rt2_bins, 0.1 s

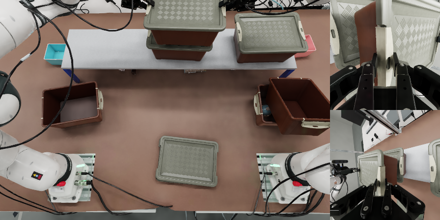R 551 -174 469, 11 72 -68, -8 -68 -73, 27. L 579 104 455, 0 -75 -67, -6 -66 74, 27. Camera -43 32 1036, 32 2 -95, 0 -100 -3

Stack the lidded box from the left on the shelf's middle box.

0 130 128 127 129 128 128 254 130 128 127 128 128 128 255
